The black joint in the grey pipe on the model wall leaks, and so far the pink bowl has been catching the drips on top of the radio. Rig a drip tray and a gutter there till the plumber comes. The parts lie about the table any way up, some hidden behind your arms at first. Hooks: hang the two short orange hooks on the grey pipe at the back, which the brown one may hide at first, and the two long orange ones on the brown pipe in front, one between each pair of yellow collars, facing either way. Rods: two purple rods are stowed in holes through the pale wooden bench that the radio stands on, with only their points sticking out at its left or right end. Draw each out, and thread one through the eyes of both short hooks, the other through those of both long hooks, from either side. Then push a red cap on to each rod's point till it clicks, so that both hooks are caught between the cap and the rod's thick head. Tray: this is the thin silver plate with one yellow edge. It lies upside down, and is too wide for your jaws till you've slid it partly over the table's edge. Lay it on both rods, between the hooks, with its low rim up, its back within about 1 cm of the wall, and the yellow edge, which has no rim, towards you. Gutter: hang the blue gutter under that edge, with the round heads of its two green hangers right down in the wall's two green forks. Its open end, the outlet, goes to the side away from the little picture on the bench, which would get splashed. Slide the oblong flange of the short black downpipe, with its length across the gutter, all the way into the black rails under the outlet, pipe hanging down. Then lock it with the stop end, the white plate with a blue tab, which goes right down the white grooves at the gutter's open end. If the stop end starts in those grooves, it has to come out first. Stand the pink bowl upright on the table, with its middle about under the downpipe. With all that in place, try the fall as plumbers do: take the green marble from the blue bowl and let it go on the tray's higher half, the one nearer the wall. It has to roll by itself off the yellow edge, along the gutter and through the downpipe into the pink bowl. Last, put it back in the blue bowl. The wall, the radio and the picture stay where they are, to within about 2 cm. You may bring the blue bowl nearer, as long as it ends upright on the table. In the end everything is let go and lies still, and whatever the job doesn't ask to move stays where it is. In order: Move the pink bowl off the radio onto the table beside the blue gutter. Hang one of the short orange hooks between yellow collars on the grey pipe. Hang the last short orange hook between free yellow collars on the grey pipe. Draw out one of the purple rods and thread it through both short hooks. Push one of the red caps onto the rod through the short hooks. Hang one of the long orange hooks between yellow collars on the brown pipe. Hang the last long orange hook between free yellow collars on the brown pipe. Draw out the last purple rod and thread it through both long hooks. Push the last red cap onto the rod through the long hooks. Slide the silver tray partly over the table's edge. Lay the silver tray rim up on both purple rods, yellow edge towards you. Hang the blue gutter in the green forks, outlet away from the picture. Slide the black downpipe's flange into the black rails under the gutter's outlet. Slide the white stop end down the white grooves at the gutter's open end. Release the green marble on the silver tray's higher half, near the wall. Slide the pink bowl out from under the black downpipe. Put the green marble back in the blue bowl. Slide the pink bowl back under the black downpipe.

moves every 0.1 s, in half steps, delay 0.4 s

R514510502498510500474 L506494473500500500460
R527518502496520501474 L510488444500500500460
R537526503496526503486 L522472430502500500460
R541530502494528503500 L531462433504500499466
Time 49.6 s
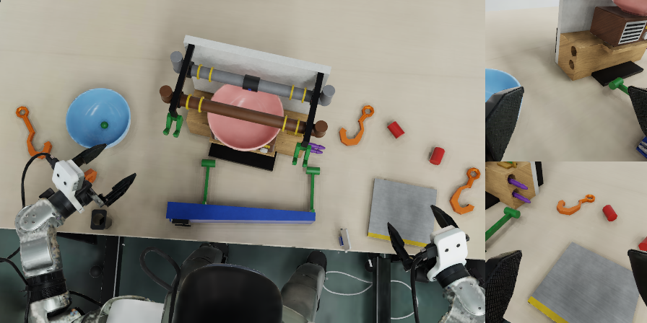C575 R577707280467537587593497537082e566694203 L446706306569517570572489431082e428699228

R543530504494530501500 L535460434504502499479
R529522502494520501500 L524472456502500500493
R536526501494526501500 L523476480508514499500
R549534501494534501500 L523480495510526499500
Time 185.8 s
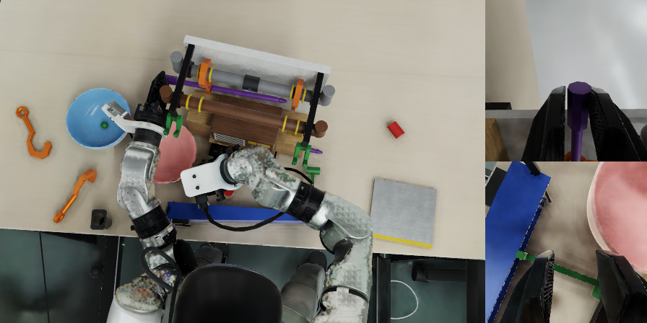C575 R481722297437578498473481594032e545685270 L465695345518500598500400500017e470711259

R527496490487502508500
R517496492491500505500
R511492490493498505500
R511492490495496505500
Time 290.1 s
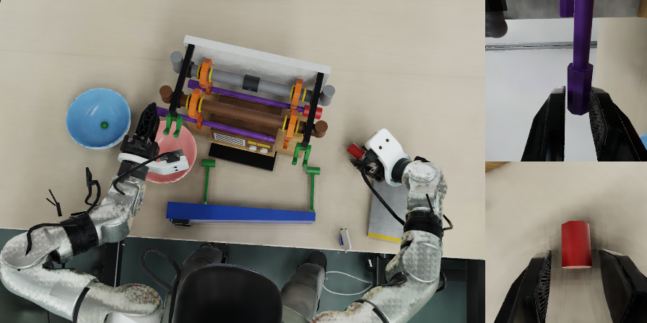C575 R562734316448569549570502572036e569683255 L463696329526502597498600498017e423674258

R496500501500498500490
R498500500500498500490
R498500500500500500490
hold
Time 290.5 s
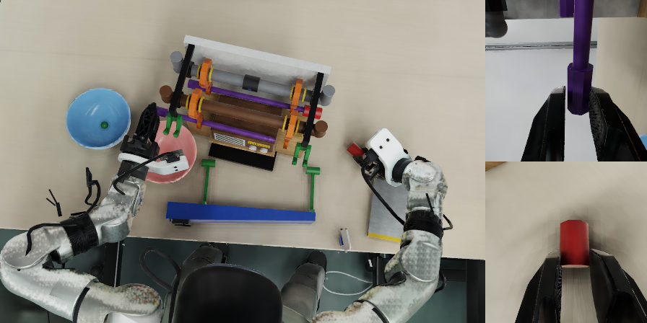C575 R563734316448569550570501572021e569683255 L463696329526502597498600498017e423674258

hold
R504502497
R504502497
hold
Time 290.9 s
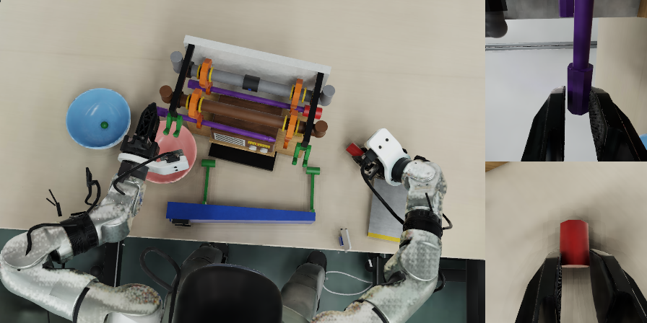C575 R562734316447569549569501573021e568683255 L463696329526502597498600498017e423674258

hold
hold
R500480500
R500458500
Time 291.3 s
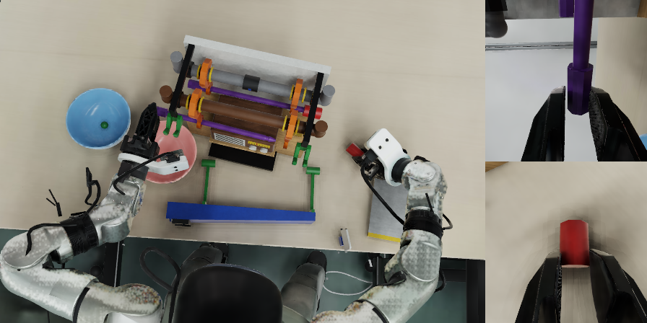C575 R562734316447569549569501572021e569683255 L463696329526502597498600498017e423674258

R494446499504498499490
R482444503508494501490
R470450500520488495490
R464454501529486488490
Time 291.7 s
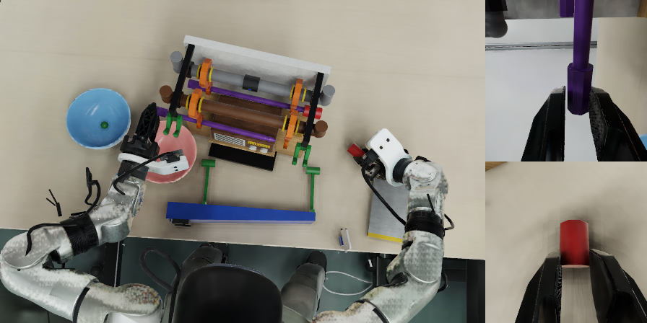C575 R564732315449571549570501572021e570681253 L463696329526502597498600498017e423674258

R459454498536482485490
R453454499538478486490
R457454498540478484490
R460452500540478484490
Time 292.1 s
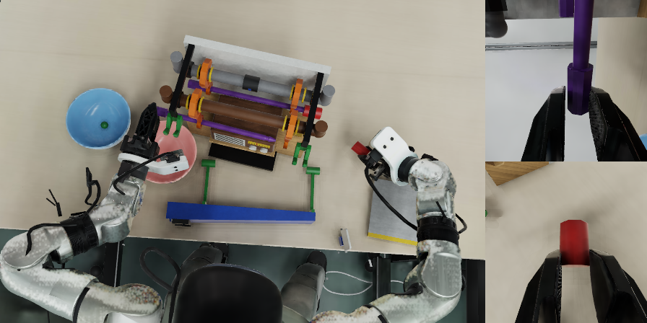C575 R562724314451570552566491574021e575676248 L463696329526502597498600498017e423674258

R462452499540480482490
R462452499540480482490
R461452497540480482490
R461452495540478482490
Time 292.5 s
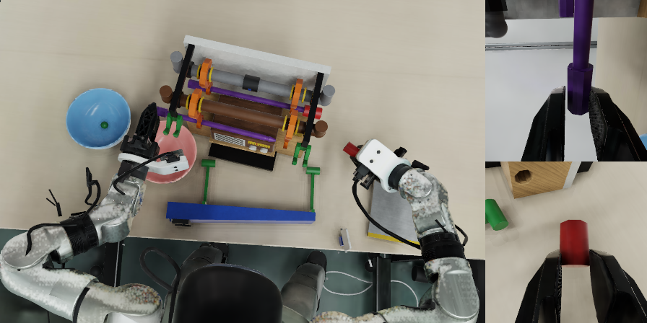C575 R557718313451563560556469577021e578672242 L463696329526502597498600498017e423674258

R463452495540478482490
R465452495540480482490
R465454495540480482490
R463454493540480482490e502496484
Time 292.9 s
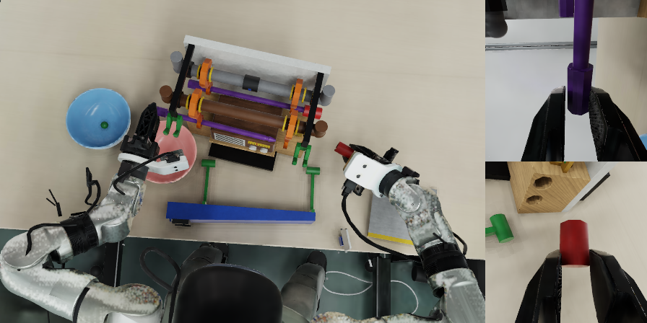C575 R551712312451555568542447574021e579669238 L463696329526502597498600498016e423674258

R465456493538480482490
R465452495540480480490
R471454498534482485490
R477466495525486488490
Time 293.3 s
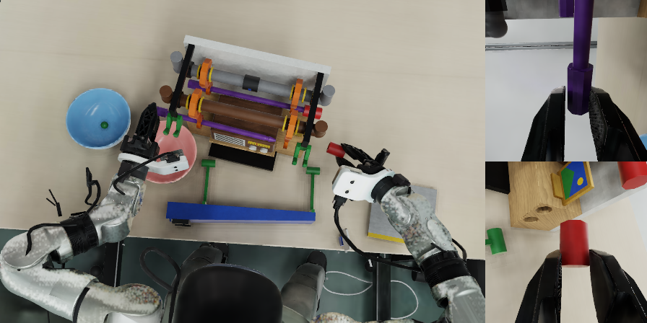C575 R546706310449546573527428564021e580667235 L463696329526502597498600498016e423674258

R488478498515492494490
R492486501508496497490
R496492503
R498492502
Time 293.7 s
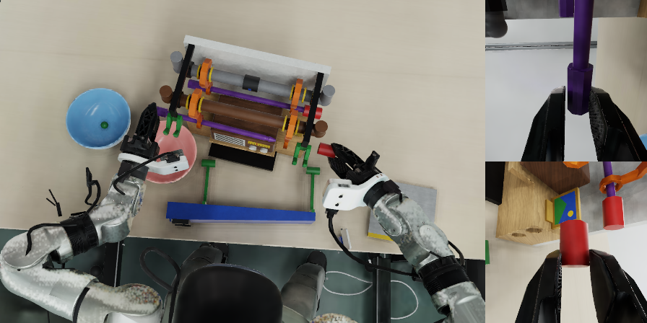C575 R542700309445537575514416552021e580666233 L463696329526502597498600498016e423674258

R498492502
R498492502
R498494502
hold
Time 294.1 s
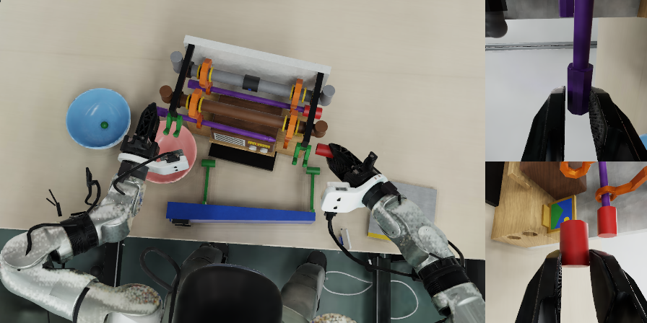C575 R541700309445537575511414550021e580665233 L463696329526502597498600498016e423674258

hold
hold
hold
L498502500
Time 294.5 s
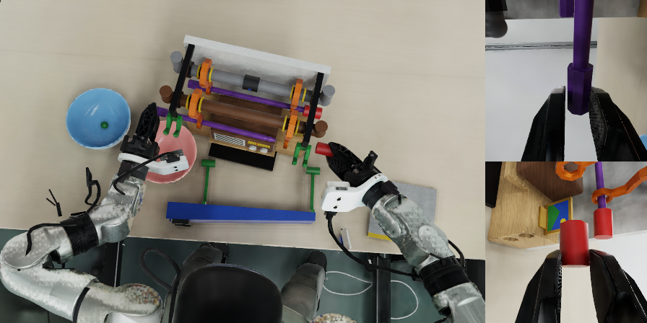C575 R541698309445536575511414549021e580665233 L463696329526502597498600498016e423674258

L498502498500498502490
L496502499
L496502499500496502490
L500502500
L500500500
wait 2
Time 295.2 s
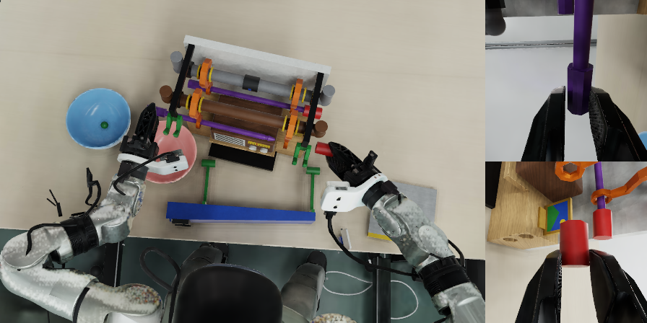C575 R541698309445535575512414549021e580665233 L463696329524502597498600498016e423674258

L506500499
L512500496
L514500496
L516500496
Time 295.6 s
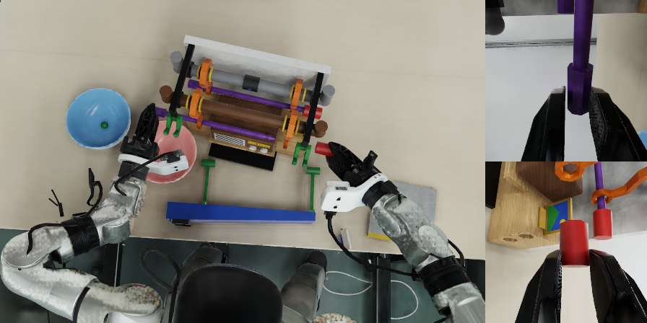C575 R541698309445535575512414549021e580665233 L463697329524502597498600498016e424674258

L516500496
L514500496
L514500496
L516500498
